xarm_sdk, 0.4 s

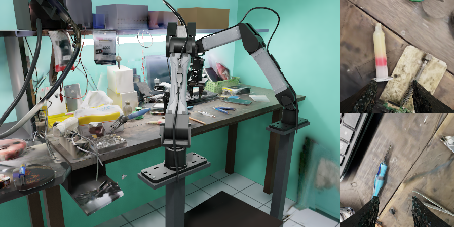R 429 -174 77, 14 -12 -98, -87 -49 -6, 42. L 361 55 65, 32 24 -92, 56 -83 -2, 43. Camera -567 785 416, 75 -60 -30, -62 -78 1
right.set_servo_cartesian([429.2, -174.4, 77.3, -176.6, -10.1, -61.2])
right.set_gripper_position(377)
left.set_servo_cartesian([361.1, 55.2, 65.2, -178.8, -23.6, 33.3])
left.set_gripper_position(388)

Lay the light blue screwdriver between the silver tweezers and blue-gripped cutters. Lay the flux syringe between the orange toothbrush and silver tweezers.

right.set_servo_cartesian([424.6, -167.0, 81.1, -180.1, -8.2, -71.1])
right.set_gripper_position(378)
left.set_servo_cartesian([364.1, 78.3, 85.5, -179.8, -24.5, 38.9])
left.set_gripper_position(396)
